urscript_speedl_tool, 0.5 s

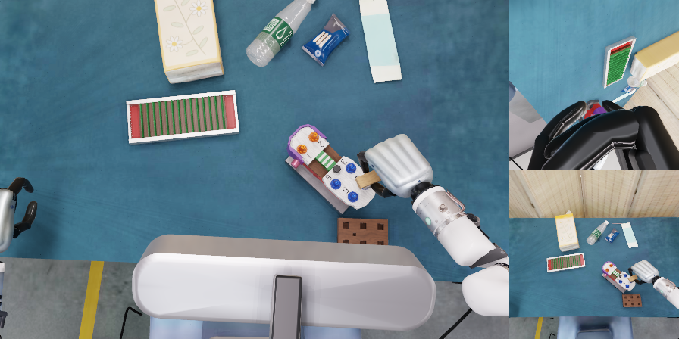R 218 936 160, -44 87 -22, -44 1 90, 21, tips -22 103 110, -42 122 137, -43 79 92, -54 79 74, -68 84 61. L -414 931 125, 62 67 40, -6 -47 88, 17, tips 29 97 114, 53 115 133, 49 78 87, 63 78 74, 72 83 55. Camera 1117, 0 98 19, 100 0 0

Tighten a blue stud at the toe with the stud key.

speedl(in_tool([-0.001, 0.000, 0.001, 0.00, 0.00, 0.00]), a=5) # right
rq_move(255) # right
set_thumb([0.000, 0.000, 0.000]) # right
set_index([0.000, 0.000, 0.000]) # right
set_middle([0.000, 0.000, 0.000]) # right
set_ring([0.000, 0.000, 0.000]) # right
set_little([0.000, 0.000, 0.000]) # right
speedl(in_tool([0.000, 0.000, 0.000, 0.00, 0.00, 0.00]), a=5) # left
rq_move(209) # left
set_thumb([0.000, 0.000, 0.000]) # left
set_index([0.000, 0.000, 0.000]) # left
set_middle([0.000, 0.000, 0.000]) # left
set_ring([0.000, 0.000, 0.000]) # left
set_little([0.000, 0.000, 0.000]) # left
